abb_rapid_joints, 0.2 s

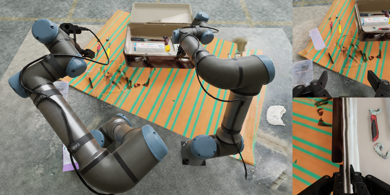R joints -78 -117 -82 -75 110 -78, 639 -191 163, -12 34 -93, 99 -1 -13, 16. L joints -46 -54 -109 -85 73 41, 377 341 428, 48 2 -88, -2 -100 -3, 88. Camera -173 -10 1034, 47 3 -88, 4 -100 -1
T_ROB_R: MoveAbsJ [-78.4,-117.0,-82.4,-75.0,109.9,-77.9], vmax, fine, tool0;
T_ROB_R: g_MoveTo 15.6;
T_ROB_L: MoveAbsJ [-46.4,-54.2,-109.1,-84.8,72.9,41.1], vmax, fine, tool0;
T_ROB_L: g_MoveTo 87.6;

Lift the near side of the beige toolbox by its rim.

T_ROB_R: MoveAbsJ [-78.6,-118.4,-77.3,-80.7,110.3,-78.2], vmax, fine, tool0;
T_ROB_R: g_MoveTo 0.0;
